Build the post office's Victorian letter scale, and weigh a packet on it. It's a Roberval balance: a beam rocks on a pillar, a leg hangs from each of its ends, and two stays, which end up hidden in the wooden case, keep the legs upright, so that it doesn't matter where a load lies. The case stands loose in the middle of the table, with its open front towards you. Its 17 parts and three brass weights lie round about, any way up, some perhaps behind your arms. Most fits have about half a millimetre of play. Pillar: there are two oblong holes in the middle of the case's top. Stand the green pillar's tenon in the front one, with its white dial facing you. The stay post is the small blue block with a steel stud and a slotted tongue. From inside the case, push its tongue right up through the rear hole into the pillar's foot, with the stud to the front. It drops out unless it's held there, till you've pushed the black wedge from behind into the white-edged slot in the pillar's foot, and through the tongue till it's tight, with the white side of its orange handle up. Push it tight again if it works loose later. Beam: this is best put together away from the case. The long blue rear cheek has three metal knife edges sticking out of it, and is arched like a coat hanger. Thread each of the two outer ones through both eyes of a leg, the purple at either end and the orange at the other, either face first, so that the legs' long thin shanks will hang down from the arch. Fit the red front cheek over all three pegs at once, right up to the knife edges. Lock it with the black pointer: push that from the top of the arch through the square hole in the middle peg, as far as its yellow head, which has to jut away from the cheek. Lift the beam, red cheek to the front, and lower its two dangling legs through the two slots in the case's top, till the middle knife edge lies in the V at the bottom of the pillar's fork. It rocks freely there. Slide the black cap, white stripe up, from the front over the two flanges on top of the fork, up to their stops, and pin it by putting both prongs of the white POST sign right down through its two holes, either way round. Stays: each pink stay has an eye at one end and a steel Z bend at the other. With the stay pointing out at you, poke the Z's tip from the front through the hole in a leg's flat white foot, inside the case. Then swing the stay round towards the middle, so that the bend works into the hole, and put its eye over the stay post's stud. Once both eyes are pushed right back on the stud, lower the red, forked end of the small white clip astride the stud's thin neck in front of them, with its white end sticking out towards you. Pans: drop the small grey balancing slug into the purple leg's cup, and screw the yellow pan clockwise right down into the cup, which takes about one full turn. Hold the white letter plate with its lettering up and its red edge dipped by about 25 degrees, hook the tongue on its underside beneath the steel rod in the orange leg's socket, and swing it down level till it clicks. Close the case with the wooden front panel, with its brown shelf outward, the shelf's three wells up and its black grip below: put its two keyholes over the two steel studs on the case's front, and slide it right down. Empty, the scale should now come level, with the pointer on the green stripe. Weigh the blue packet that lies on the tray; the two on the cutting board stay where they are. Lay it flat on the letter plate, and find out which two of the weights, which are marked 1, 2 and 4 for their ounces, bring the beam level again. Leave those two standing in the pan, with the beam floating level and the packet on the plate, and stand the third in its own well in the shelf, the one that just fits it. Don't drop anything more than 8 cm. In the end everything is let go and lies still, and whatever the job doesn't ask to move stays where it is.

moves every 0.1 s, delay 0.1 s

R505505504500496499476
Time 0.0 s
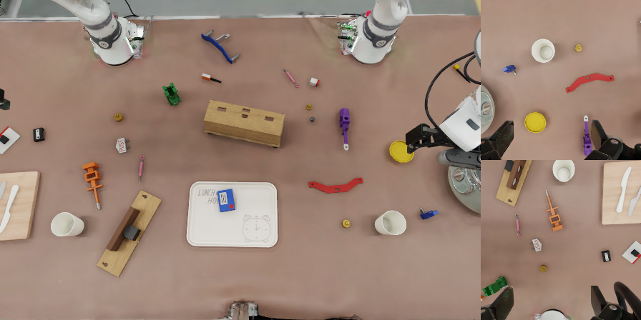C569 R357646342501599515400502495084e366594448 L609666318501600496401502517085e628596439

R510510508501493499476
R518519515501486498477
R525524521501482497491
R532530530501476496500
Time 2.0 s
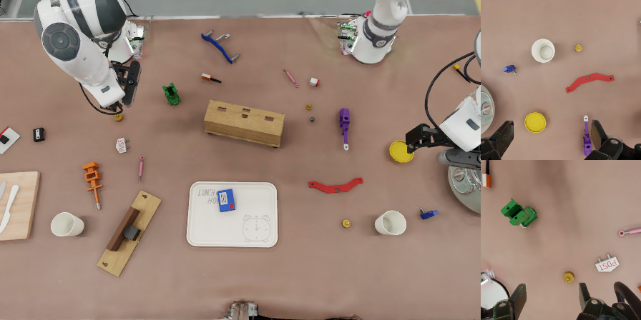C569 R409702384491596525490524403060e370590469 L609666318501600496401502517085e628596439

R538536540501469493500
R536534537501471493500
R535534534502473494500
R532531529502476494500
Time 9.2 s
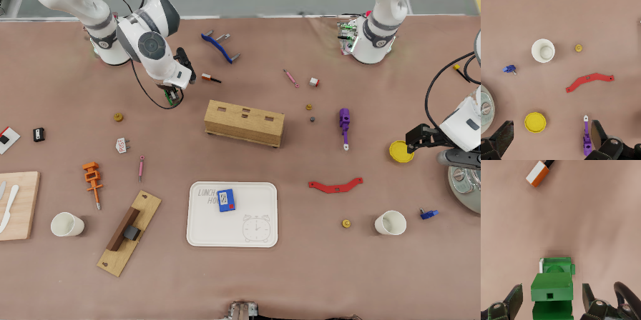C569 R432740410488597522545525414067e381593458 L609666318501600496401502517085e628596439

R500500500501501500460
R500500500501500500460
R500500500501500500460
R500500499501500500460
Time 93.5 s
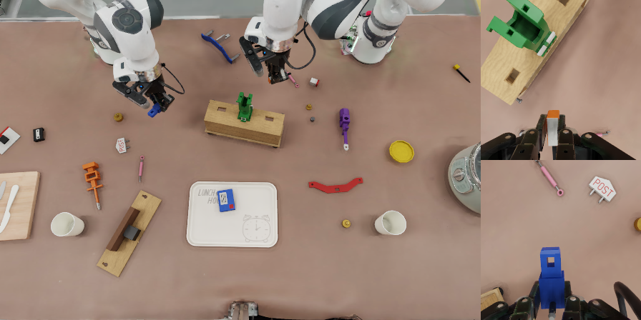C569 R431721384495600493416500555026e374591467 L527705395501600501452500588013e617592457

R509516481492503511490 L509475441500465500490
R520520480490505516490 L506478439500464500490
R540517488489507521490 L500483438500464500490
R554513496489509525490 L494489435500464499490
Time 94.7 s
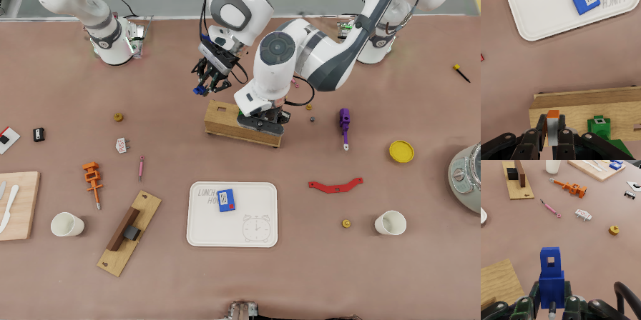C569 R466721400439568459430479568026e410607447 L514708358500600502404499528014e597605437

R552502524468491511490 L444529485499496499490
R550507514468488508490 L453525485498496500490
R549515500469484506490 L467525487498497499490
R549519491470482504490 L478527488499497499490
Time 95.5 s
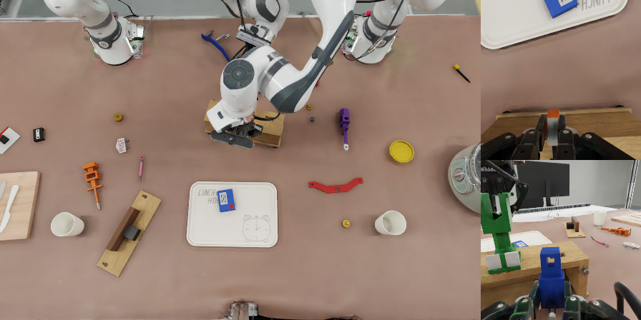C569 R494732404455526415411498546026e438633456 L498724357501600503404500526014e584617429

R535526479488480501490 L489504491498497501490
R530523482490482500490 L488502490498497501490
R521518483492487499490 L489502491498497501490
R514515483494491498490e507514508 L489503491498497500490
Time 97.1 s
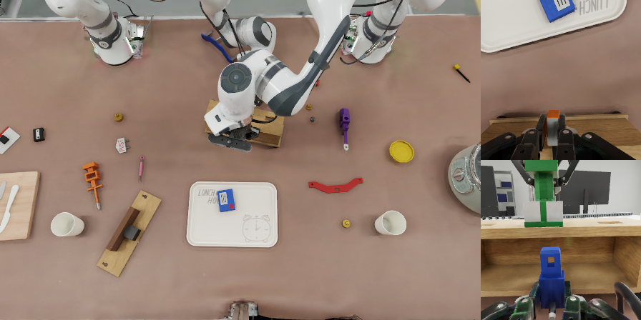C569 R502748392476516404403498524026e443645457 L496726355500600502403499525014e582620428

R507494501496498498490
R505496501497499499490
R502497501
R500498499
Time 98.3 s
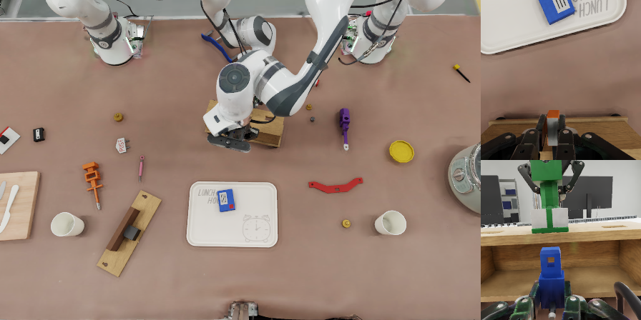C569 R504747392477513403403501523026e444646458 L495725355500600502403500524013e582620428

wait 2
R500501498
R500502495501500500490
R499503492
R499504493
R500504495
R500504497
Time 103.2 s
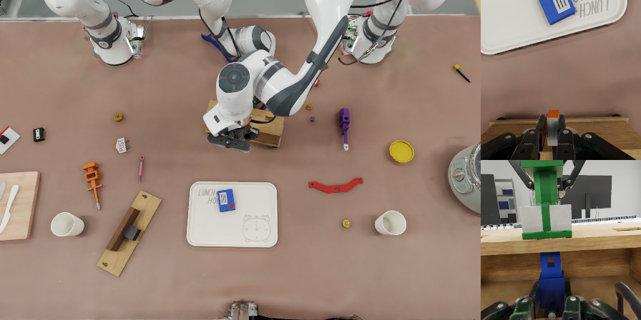C569 R502748381476512404403501524026e443646453 L496725355500600501403500524013e582620428

R498500490
R498500489
R497499488
R498499490
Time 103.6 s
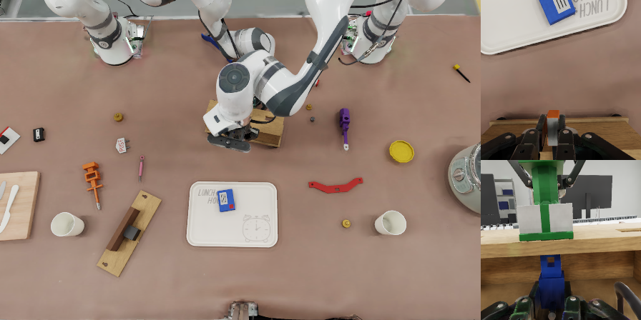C569 R501748379476512404403501524026e443646452 L496725355500600501403500524013e582620428

R498499493
R499499496
R500499498
R500499498
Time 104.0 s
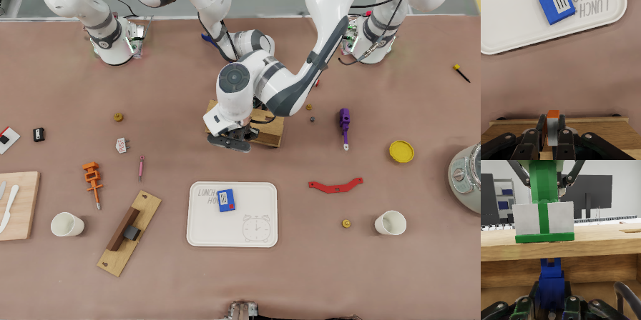C569 R501748377476512404403501524026e442646451 L496725355500600501403500524013e582620428

R500498498
R500498498
R500498498
R500498498
R500498498
R499498498
R499498500
R500498501
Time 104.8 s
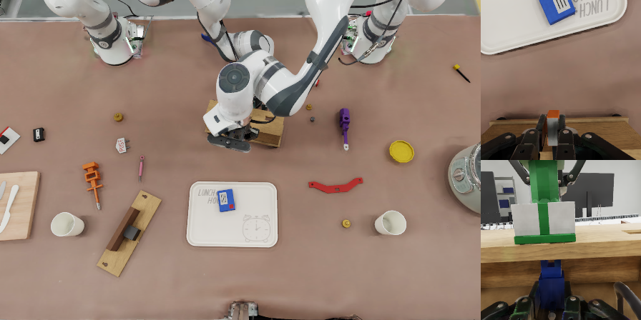C569 R501748376477514404403501524026e442646451 L496725355500600501403500524013e582620428

R501499502
R501499502
R501499502
R501499502
R502499502499499501490
R502499502
R501499502
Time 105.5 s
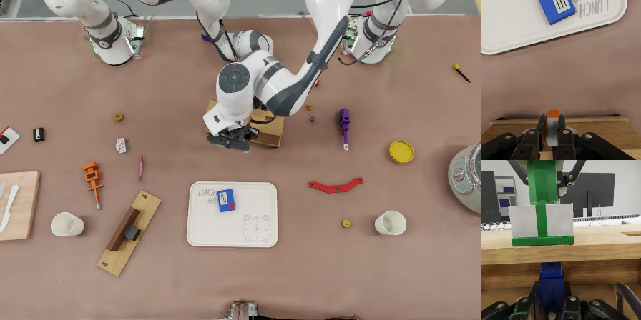C569 R500748376477514404403500523026e442645451 L496725355500600501403500524013e582620428

R501499502
R501499501
R501498501
R502498501
R502499502
R501499502
hold
R501499501498500500490
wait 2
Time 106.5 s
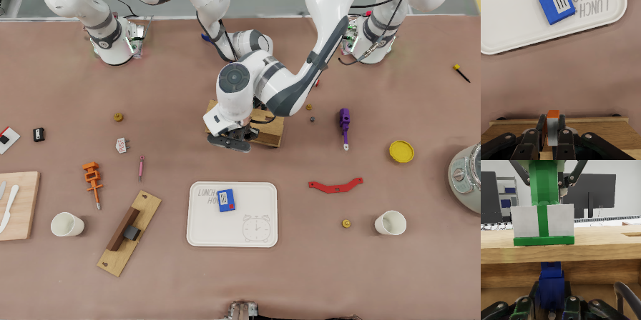C569 R501747377478513403403500523026e442645452 L496725355500600501403500524013e582620428

hold
hold
hold
hold
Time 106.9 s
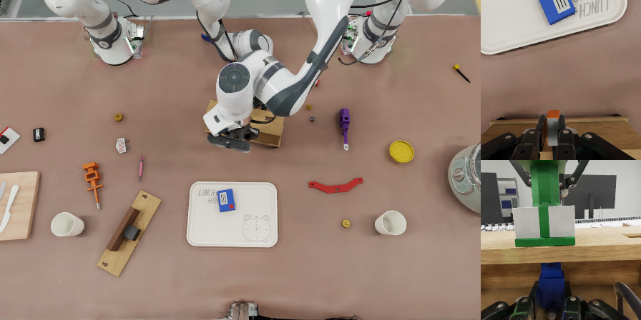C569 R501747377478513403402500522026e442645452 L496725355500600501403500524013e582620428

hold
hold
R500502500
R500502500
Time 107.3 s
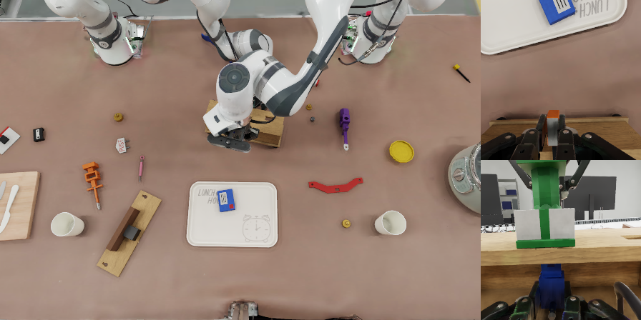C569 R501747377478512403402500522026e442645452 L496725355500600501403500524013e582620428

R500503500
R500503500
R501503500
R501502500
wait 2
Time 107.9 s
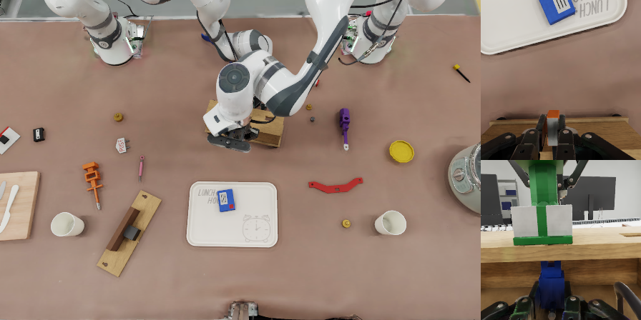C569 R500747377478512403403500522026e442645452 L496725355500600501403500524013e582620428

R502500500
R502500500
hold
hold
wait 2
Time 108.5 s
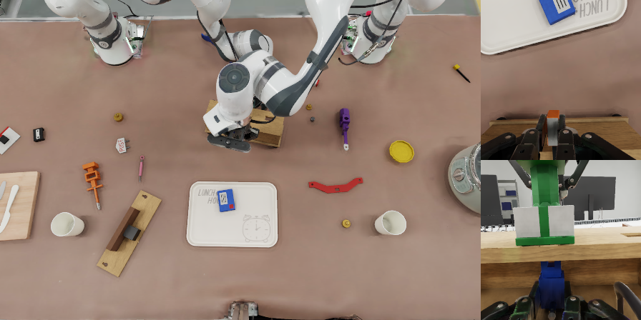C569 R501747377478511403403500522026e442646452 L496725355500600501403500524013e582620428

R500499500
R500497500
R500496500
R499495500
R499495501
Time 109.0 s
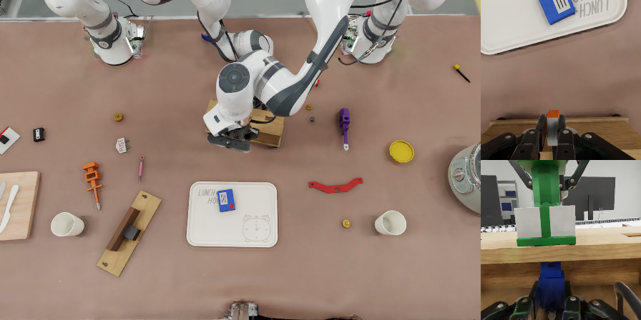C569 R501747377478511403403500523026e443646452 L496725355500600501403500524013e582620428

R499494501
R499494501
R499495501
R499495501
R499495501
R499495501
R499495501
R499495501
R499495501
R499495501
R499495501
R499495501
R499495501
R499496501
R499498501
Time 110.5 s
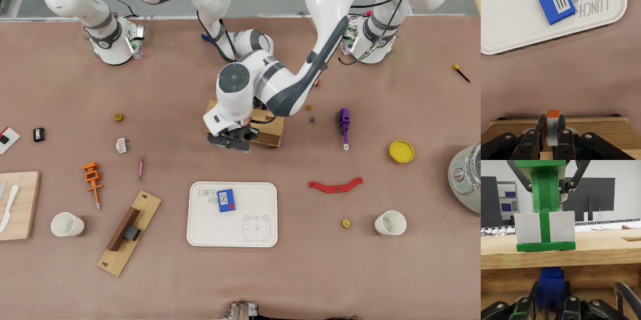C569 R501746377478511403403501523026e442645452 L496725355500600501403500524013e582620428

hold
R500504501
R500507501
R500508501
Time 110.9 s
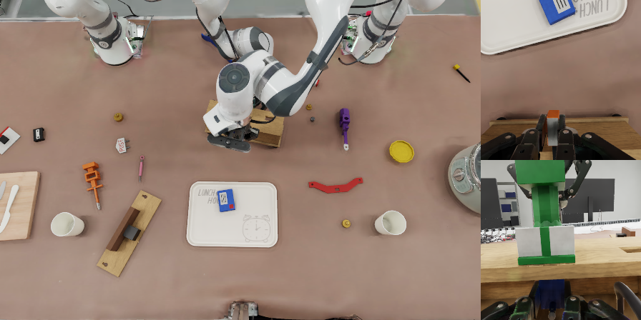C569 R501743377478511403403501523026e442643453 L496725355500600501403500524013e582620428

R500509501
R500506501
R500504501
R500501501
R500499501
R500498501
R500498501
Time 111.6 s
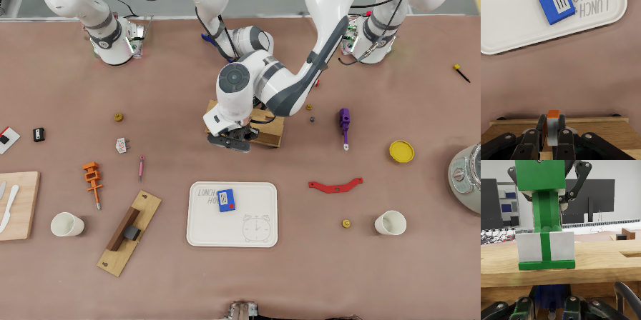C569 R501742377478511403403501523026e441642453 L496725355500600501403500524013e582620428

R500498501
R500498501
R500498501
R500498500
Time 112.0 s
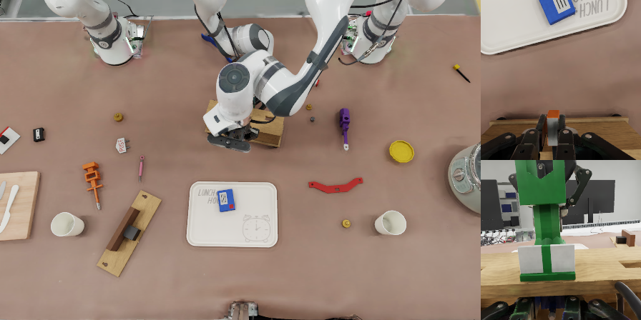C569 R501740377478511403403501522026e440640453 L496725355500600501403500524013e582620428

R500498500
R500498500
R500498500
R500498500
R500498500
R500498500
R500498500
R500498500
R500498500
R500498500
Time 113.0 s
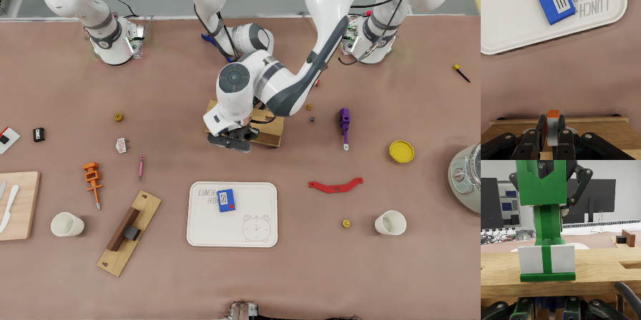C569 R501740377478512403403500522026e440640453 L496725355500600501403500524013e582620428

R500498500
R500498500
R500498500
R500498500 L500502502
R500498500 L500505504
R500498500 L501505504
R500498500 L501507506
R500498500 L501508506
R500498500 L501508505
R500498500 L501506504
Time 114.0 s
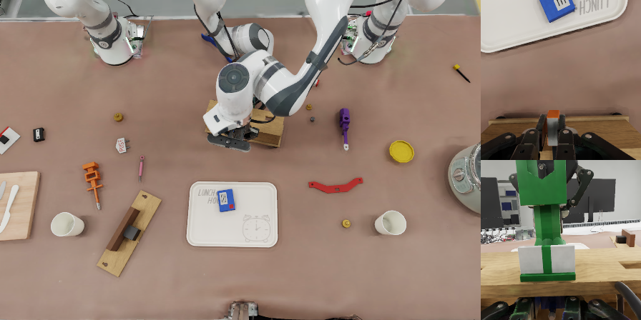C569 R501740377478512403403500522026e440640453 L496726356501600502403500524013e582620428

R500498500 L500505503
R500498500 L500504502
R500498500 L500504502
R500498500 L500504502
R500498500 L499503502
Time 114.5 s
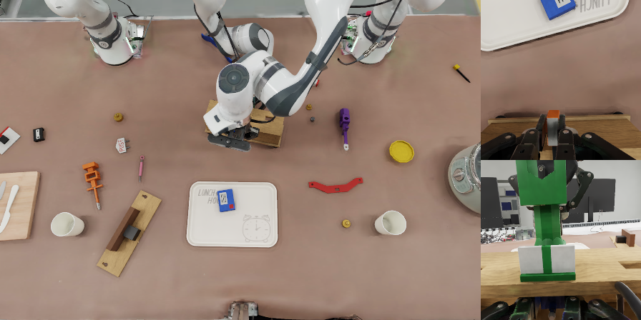C569 R501740377478512403403500522026e440640453 L496727356501600502403500525013e582620428

R500498500 L499502501
R500498500 L499501501
R500498500
R500498500
R500498499
R500498499
R500498499
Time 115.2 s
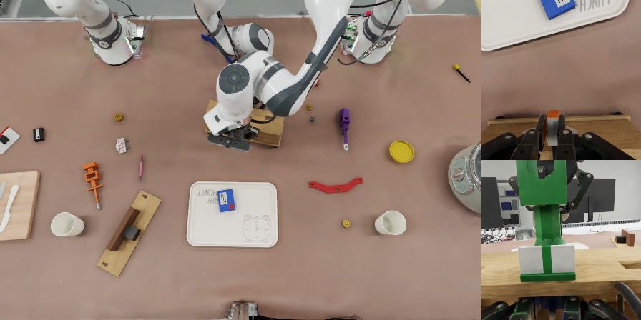C569 R501740377478512403403500523026e440640453 L496727356501600502403500525013e582620428

R500498499
R500498499
R500498499
R500498499 L502498500
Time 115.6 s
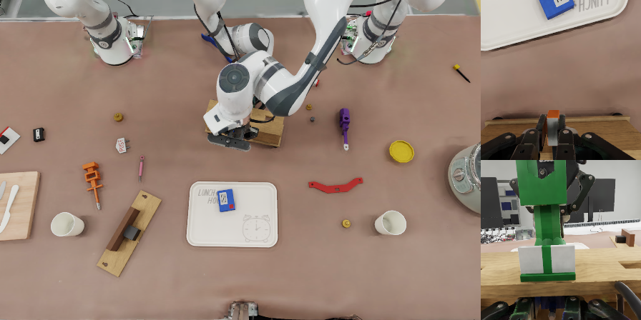C569 R501740377478512403403500523026e440640453 L495728357500600502403500524013e582620428

R500498499 L501499499
R500498499
R500498499
R500498499
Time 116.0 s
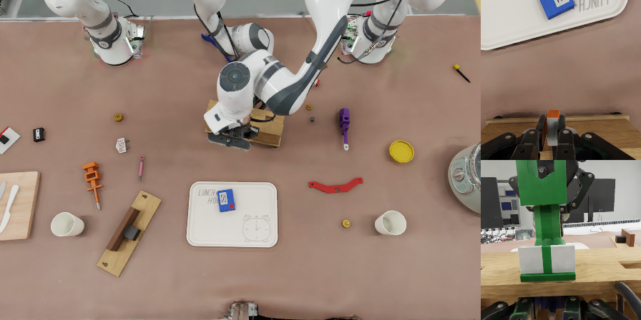C569 R501740377478512403403500523026e440640453 L496727357500600502403500524013e582620429

R500498499
R500498499 L501501502
L501501504
L501501507
L502500508
L502499509
L503500510
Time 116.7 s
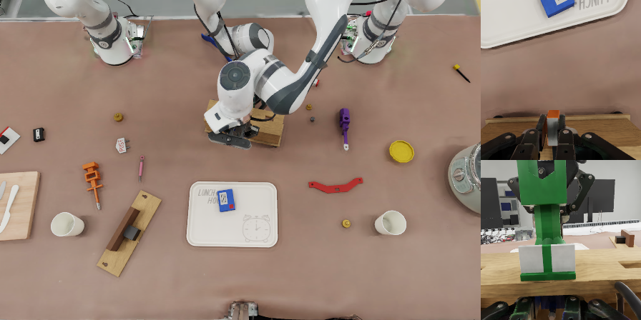C569 R501740377477512403403500523026e440640453 L496728358500600501403500524013e582619429

L503500508
L502500505
L502500502
hold
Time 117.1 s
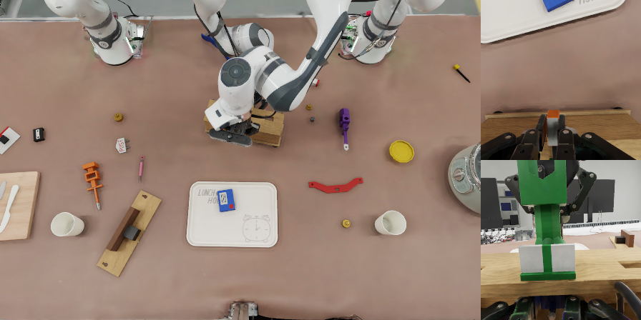C569 R501740377477512403403500523026e440640453 L496728360500600502403500524013e583618430

hold
L501500503
L502500506
L502500506
L502501508
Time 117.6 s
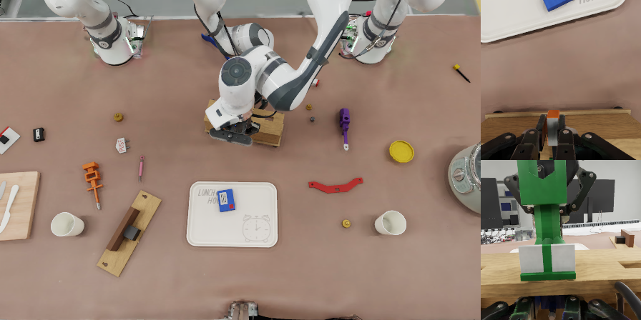C569 R501739377477512403403500523026e440640453 L497728360500600501403500524013e583617431

L502501509
L502501507
L501501505
L501501503
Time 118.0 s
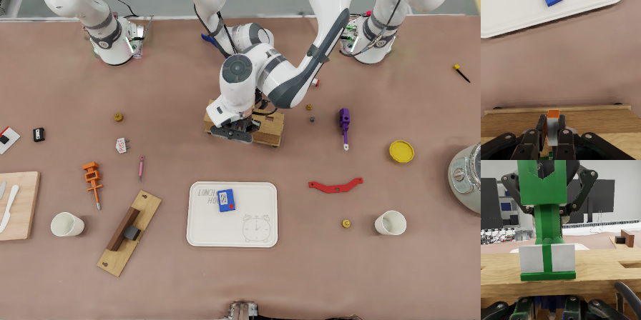C569 R501739377477512403403500523026e440640453 L497728362500600501403500524013e584616432

hold
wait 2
L501501503
L502501505502499500490
L502501505
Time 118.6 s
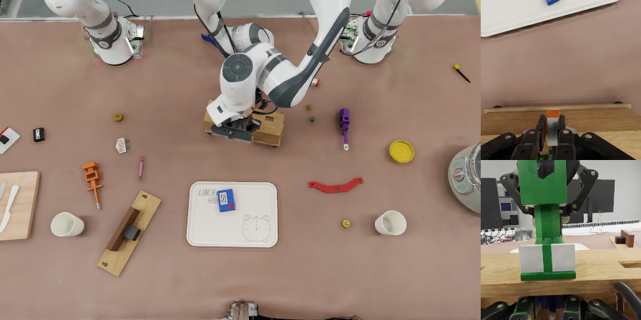C569 R501739377477512403403500523026e440640453 L497728363500600501403500524013e584616432

L501501504
L501501504
L501501504
L501501504
L501501504
L501501504
L501501504
L500501504
L500501503
L500501503
L500501503
L500501503
L500501502
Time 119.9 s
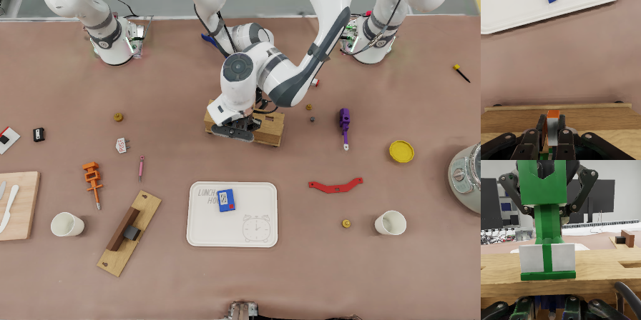C569 R501739377477512403403500523026e440640453 L498728363500600502403500523013e584616432

L500501502
L500501502
L500501502
L500501502
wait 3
L500500500
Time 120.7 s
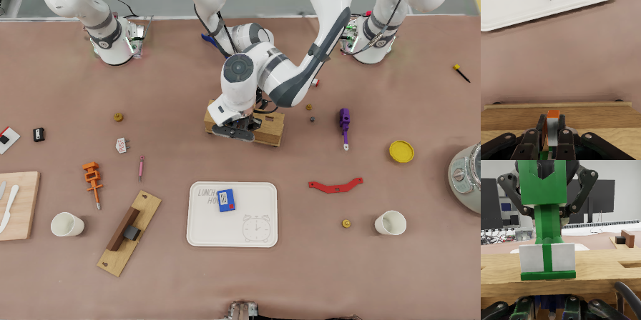C569 R501739377477512403403500523026e440640453 L498728364500600503403500523013e584616432

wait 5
L500499500499501500514
L500499500499500500509
L500499500499500500509
hold
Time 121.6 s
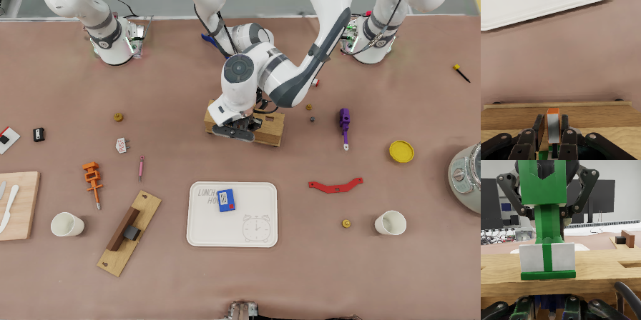C569 R501739377477512403403500523026e440640453 L498728364500600503403500523021e584616432

L498497498
L498496496
L497495496
L497495496
L497495496
L497495496
L497495496
L497495496
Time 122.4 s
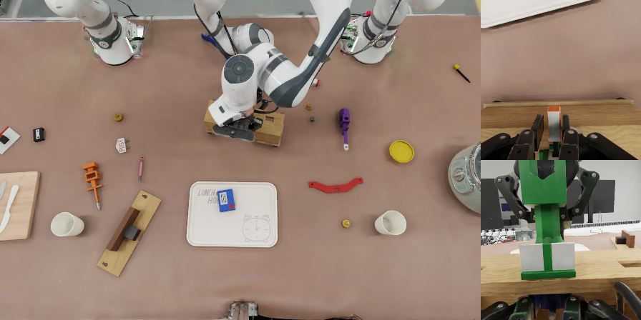C569 R501739377478512403403500523026e440640453 L499729365501600504403500523022e584615432

L498497496
L498498497
L499500497
L499501497
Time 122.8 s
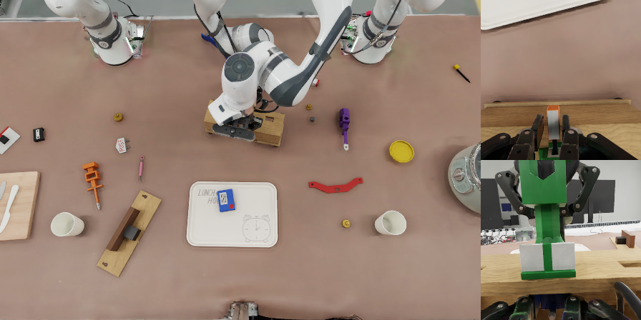C569 R501739377478512403403500523026e440639453 L498727365500600503403499523022e585615432

L499501497
L499501497
L499501497
L499501497
L499502498
L499502498
L500502498
L500502498
L499503492
L498504487
L497504486
